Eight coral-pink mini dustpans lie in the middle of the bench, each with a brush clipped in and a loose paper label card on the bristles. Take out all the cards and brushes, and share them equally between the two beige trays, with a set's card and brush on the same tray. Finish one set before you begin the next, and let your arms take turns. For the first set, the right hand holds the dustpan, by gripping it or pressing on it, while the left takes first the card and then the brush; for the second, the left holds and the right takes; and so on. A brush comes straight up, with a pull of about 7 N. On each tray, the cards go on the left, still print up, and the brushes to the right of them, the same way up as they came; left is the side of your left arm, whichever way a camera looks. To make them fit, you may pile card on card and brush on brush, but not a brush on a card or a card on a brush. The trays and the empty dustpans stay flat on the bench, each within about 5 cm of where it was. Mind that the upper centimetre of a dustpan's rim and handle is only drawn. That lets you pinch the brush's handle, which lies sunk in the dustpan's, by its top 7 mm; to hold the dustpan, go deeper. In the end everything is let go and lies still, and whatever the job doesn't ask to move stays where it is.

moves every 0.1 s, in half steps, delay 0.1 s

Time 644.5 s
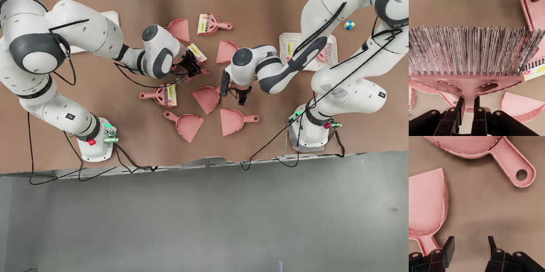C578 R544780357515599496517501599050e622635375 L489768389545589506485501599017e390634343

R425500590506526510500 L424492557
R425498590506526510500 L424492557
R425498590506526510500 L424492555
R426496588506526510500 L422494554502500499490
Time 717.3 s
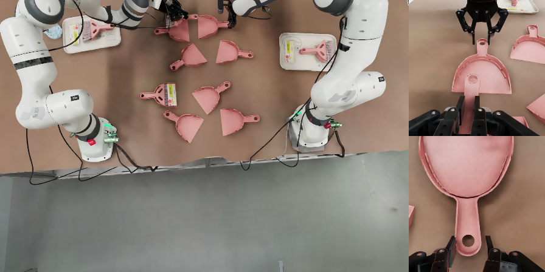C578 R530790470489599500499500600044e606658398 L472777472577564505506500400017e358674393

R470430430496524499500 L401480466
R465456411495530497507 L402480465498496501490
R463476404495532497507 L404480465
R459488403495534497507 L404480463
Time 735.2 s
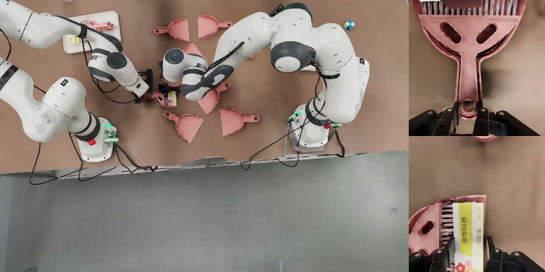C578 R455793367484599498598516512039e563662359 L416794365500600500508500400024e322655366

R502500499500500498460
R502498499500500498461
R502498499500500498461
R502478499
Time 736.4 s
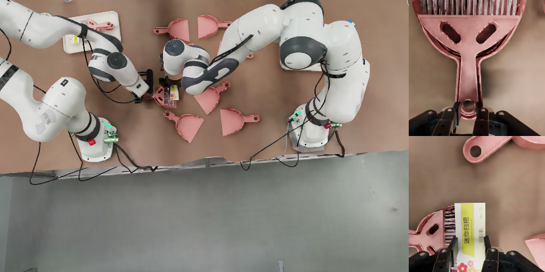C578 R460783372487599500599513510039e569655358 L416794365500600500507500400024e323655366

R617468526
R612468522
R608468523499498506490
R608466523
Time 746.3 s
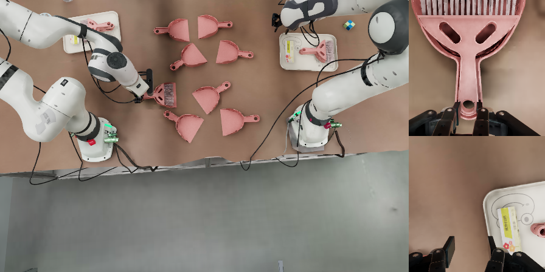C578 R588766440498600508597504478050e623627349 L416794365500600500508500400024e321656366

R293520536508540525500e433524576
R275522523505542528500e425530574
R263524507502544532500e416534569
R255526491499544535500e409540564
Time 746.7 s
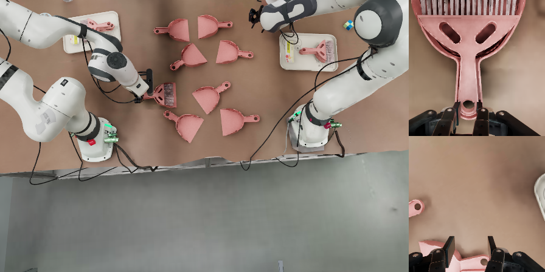C578 R558766444489599513591515461050e615629357 L416794365500600500508500400024e321656366

R253528474495546536500e405544556
R251530455491546537500e402548551
R251530434486548538500e400552543
R253532416482548539500e398556534
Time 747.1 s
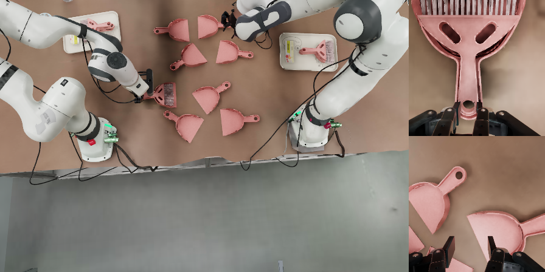C578 R517768435474596514575529440050e601635364 L416794365500600500508500400024e321656366

R261532400478550538500e397560525
R274532384474548537500e399562517
R287532373472548536500e401564510
R301532366469548533500e404564502
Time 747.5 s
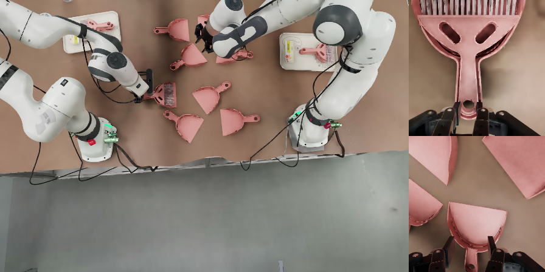C578 R487771419463592510557532424050e590641366 L416794365500600500508500400024e321656366

R318530363465546530500e408564495
R337530363464546528500e414564490
R355528366464544526500e419562485
R372526372465540522500e428560484
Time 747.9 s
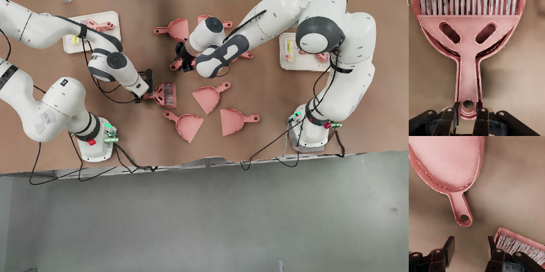C578 R461773395452588503536523410050e578649364 L416794365500600500508500400024e321656366

R390526381466538520500e435556481
R406524393469534517500e441552481
R422522408473532516500e449548481
R438520426478528513500e457542483
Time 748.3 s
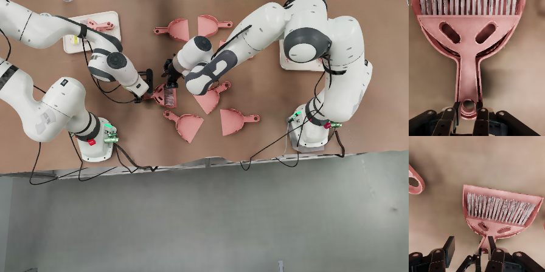C578 R445775375445583496520509402050e570655362 L416794365500600500508500400024e321656366

R454518445483524510500e467534485
R469516467488518507500e476526490
R480512489494512507500e483518494
R487508501497508505500
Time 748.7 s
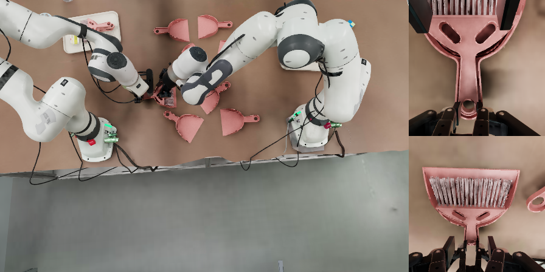C578 R439777365442581494511500401050e566659360 L416794365500600500508500400024e321656366

R492508506499508504500
R495508505501506504500
R497510503
R497512503
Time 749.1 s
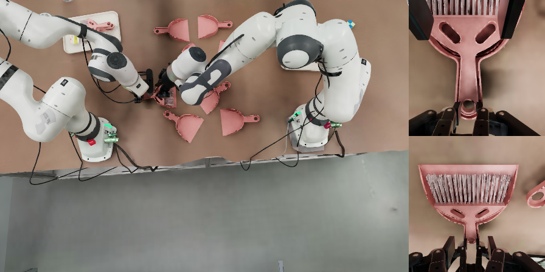C578 R438776365441581494509499400050e565659360 L416794365500600500508500400024e321656366

R498510501
R498508501
R498502501
R499500504
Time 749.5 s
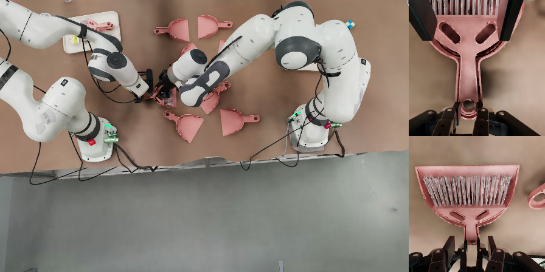C578 R438778365440580495508499400050e565660359 L416794365500600500508500400024e321656366

R501498504
R501498504
R501498504
R501500502
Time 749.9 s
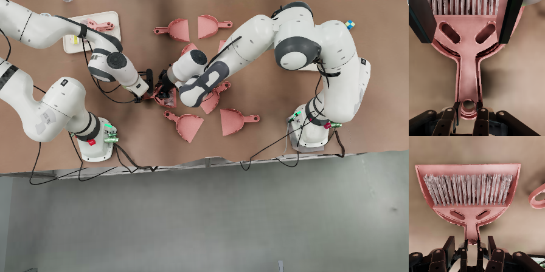C578 R438778365440580495508500400050e564660359 L416794365500600500508500400024e321656366

hold
hold
hold
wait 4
R488508499500498500487
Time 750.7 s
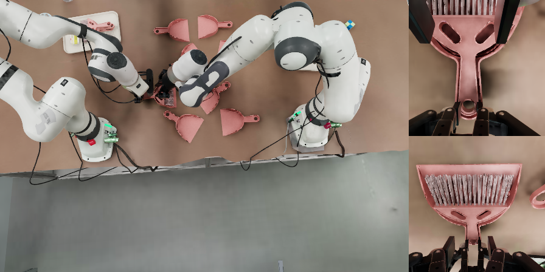C578 R438778366440580496508500400050e564661359 L416794365500600500508500400024e321656366

R474518497500498500487
R462528496500498500491
R455536497
R455538497
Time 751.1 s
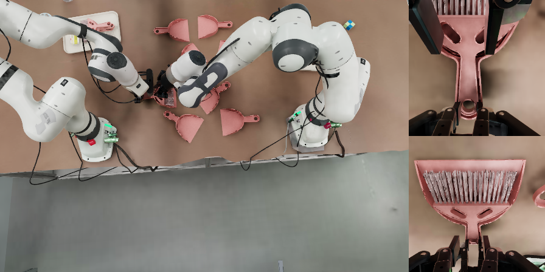C578 R435779366439579496508501400037e563662358 L416794365500600500508500400024e321656366

R464534497497498497500
R471530499
R477526500
R482524499
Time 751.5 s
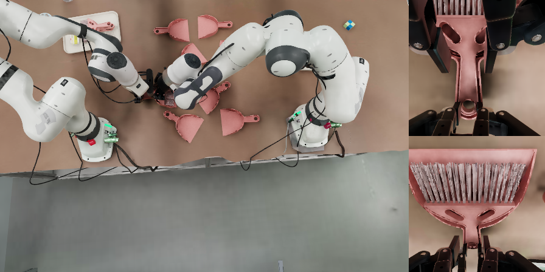C578 R431783365440580496508501400037e559667357 L416794365500600500508500400024e321656366

R484524498
R486522498
R488522497
R490522498
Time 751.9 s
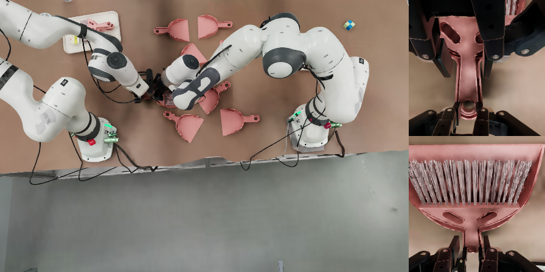C578 R430786365440580496508500400037e558670357 L416794365500600500508500400024e321656366

R492516498
R494512500
R496508501
R496506501
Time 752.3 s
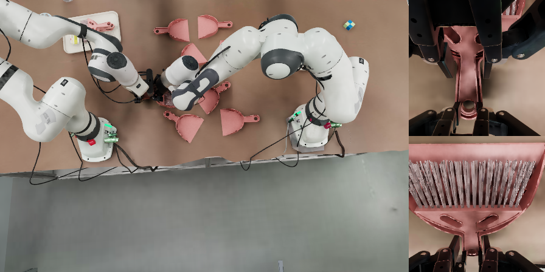C578 R429788365440580495508500400037e557672358 L416794365500600500508500400024e321656366

R496506499
R496506499
R498506500
R498504500
hold
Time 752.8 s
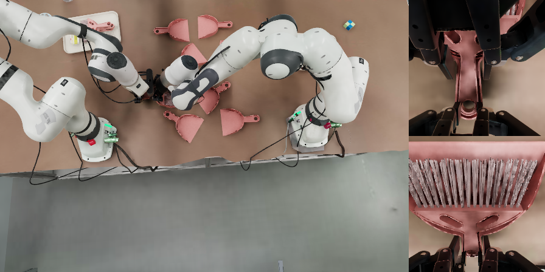C578 R429788365440580495509500400037e557672358 L416794365500600500508500400024e322656366

hold
hold
hold
hold
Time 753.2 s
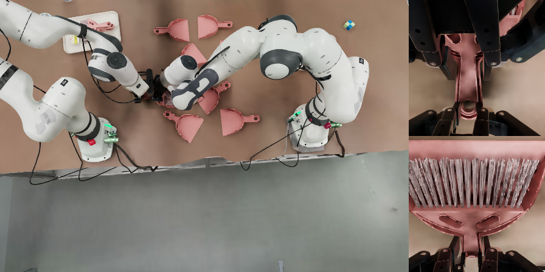C578 R428788365440580494509500400037e557672358 L416794365500600500508500400024e322656366

R502500500500500500463
R502500500500498500462
R502500500500498500466
R502500500500500500477
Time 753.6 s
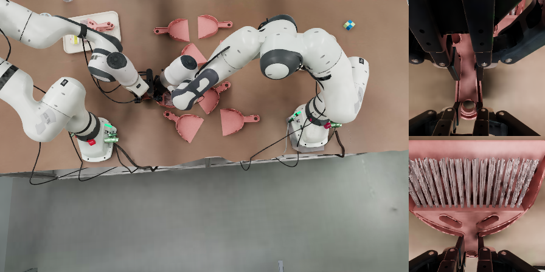C578 R428788365440580494509500400020e557672358 L416794365500600500508500400024e322656366

R502500499500500500483
R502500499500500500483
R502486499500500500483
R502472499
R502458499
R502444499
R515432500
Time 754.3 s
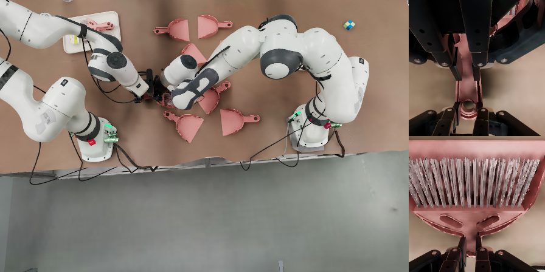C578 R428788365441580494509500400017e557672358 L416794365500600500508500400024e322656366

R527422501
R554420508
R586434512501500494490
R605446517500500492490
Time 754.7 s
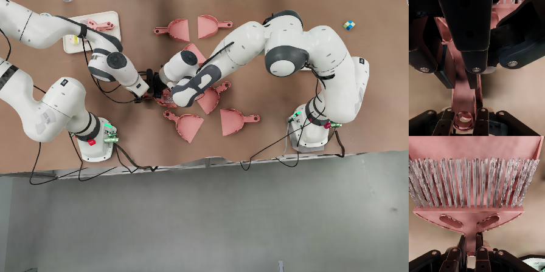C578 R429780366440580494509500400017e560666358 L416794365500600500508500400024e322656366

R614452529502502486490
R618454540503502482490
R615454542504500478490
R613454541504500478490 L499502498500500500520
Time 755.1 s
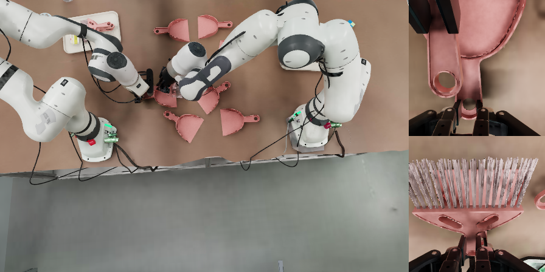C578 R443775372446584495509499400017e568656359 L416794365500600500508500400024e322656366

R611456541503502480490 L499502498500500500520
R610458538503502482490 L498502500500500500520
R612464539502502484490 L498490500500500500511
R612466539502502484490 L500478502
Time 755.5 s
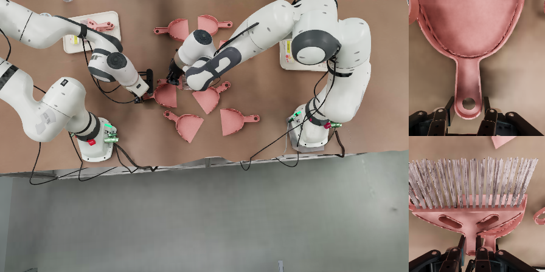C578 R456771379454589496508499400017e576648358 L416794365500600500507500400044e321656366

R609468540502502486490 L498468501
R609468540503500488490 L495446503500500500540
R610470538503500488490 L489428503500502502540
R608472538504498491490 L485418502500502502540
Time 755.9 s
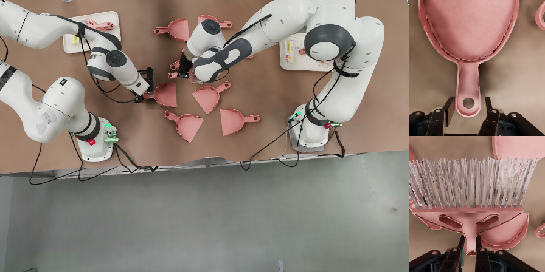C578 R467769385459591496505498400017e582642357 L418789364501600500508500400052e320655363

R608472536504498493490 L487418503500502502532
R608474536504498493490 L489422501500502500521
R607476534501498494490 L492426500499502498512e416560458
R605476533 L494446499e428560475
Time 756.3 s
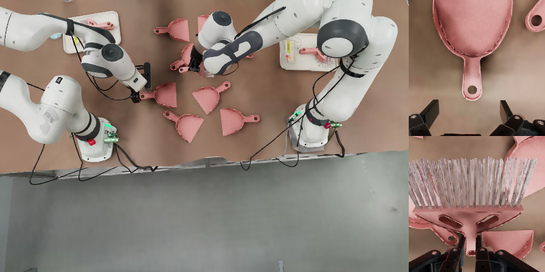C578 R483767393464593498505499400017e591637357 L416777365499600501508501400088e313654354

R605478533500500498490 L496464499
R602478530 L496478499
R602480528 L494484500
R603480526 L493488502
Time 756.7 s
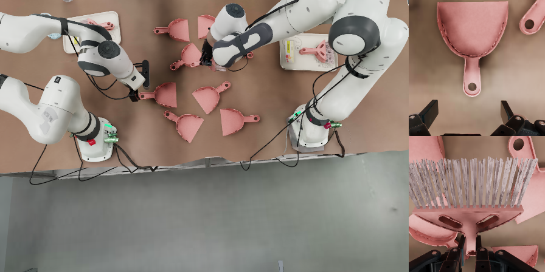C578 R496767400466594498504500400017e597634356 L417774364500600501508501400088e308658352

R601480524 L491490504
R602480522 L493490504e475530500
R602482520501500504490 L495492503e479528503
R600482519 L500494502
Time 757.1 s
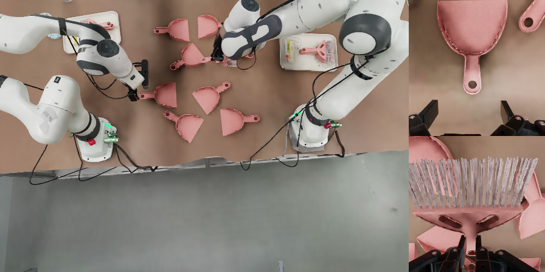C578 R508767405466594498504499400017e603631354 L416773365500600500507500400088e306660351

R602484520
R605484519500500506490
R603482518500500506490
R603482516500500506490 L500504502
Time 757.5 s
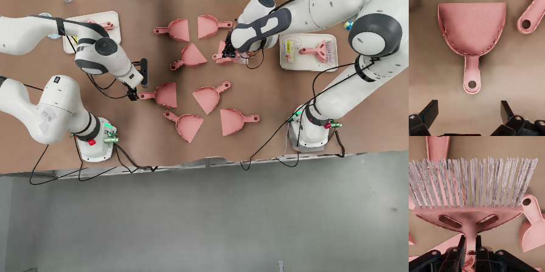C578 R522767409466594498503499400017e608629352 L416772365501600499507499400088e304663351

R603482516502500507490 L500504502e501508513
R600484513502500509490 L500504502e499510512
R600484513502500509490 L501504502
R602486512502500509490 L504504501
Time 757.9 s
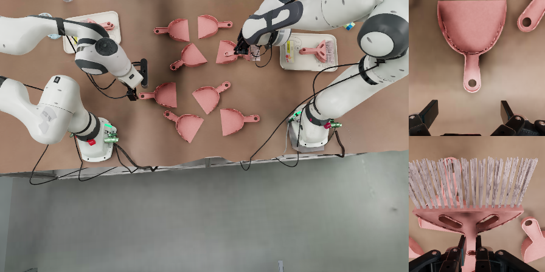C578 R537767413465594499502499400017e614628349 L415772365500600500507500400088e304663352

R600486513502500509490 L504502501
R598486511501500511490 L504500501
R598486511501500511490
R595486510501500511490 Le495516511
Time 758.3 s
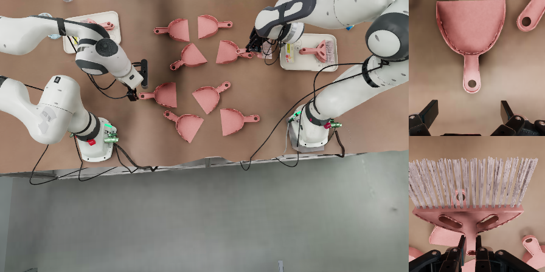C578 R551768417464593499502499400017e620627346 L416773364500600500506500400088e303664352

R595486508501502513490 Le495516511
R595486508503502513490
R593486507503502513490
R593486507503500513490
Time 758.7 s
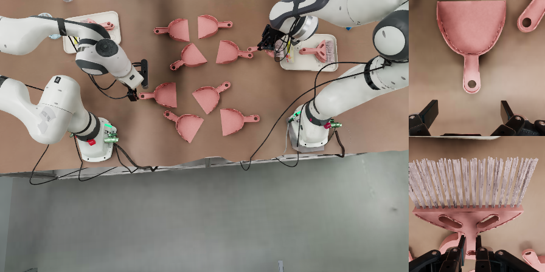C578 R566768419461592498501498400017e625626344 L416773364500600500507500400088e303666353

R593488507503500513490
R591488507503500511490
R593490507503500511490 Le498512508
R595490508504500509490 Le498514510
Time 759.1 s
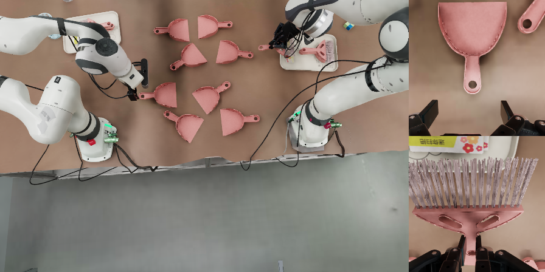C578 R582769422457590499499498400017e629626342 L416773365500600500507500400088e302667354

R595492508504498509490
R595492508506498510490
R594492505505498512490
R593492507505498512490
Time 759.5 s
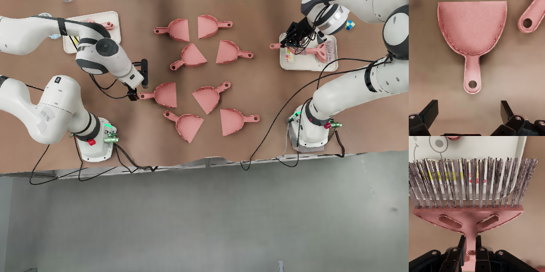C578 R595769424455589499498498400017e632626342 L416773365500600500507500400088e302668354

R591492509504498509490
R592492513504500509490
R591494517504500509490 Le496514507
R594496518504498509490 Le496516507
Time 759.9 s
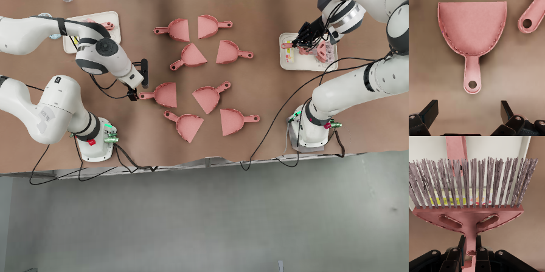C578 R609769424452588500497498400017e635626342 L416773365500600500507500400088e302669355

R596502518504498509490
R600504519502498507490
R600506521502498507490
R600512521500498506490
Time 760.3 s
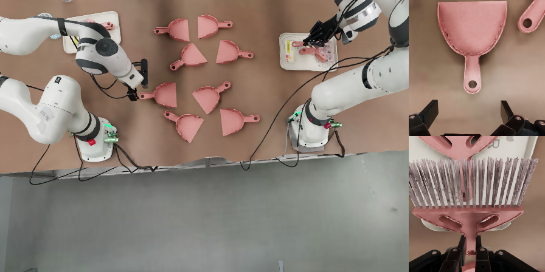C578 R624769426447585501496499400017e637627345 L416773365501600500507500400088e301670355

R600518521500496506490
R582542519
R566564517 Le498512508
R539572516 Le498514508
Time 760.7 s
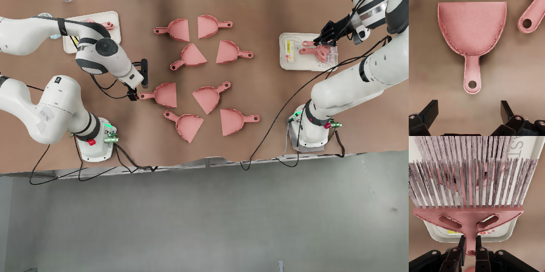C578 R636771427446584501496499400017e636628352 L416773365500600500507500400088e301671355

R520574518
R510552517
R503530519
R501512521506500501490
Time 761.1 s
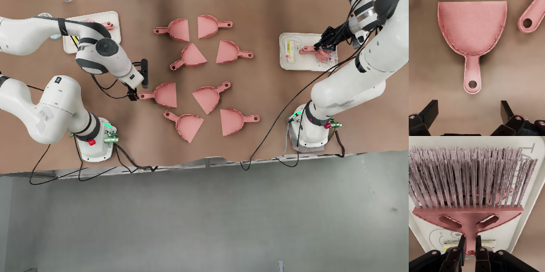C578 R640781426446584498498496400017e634631365 L416773365500600500507500400088e300672356

R498500522507502504490
R497496520507502504531
R498496514506502501531 Le498512508
R500470508504500501530 Le496514507
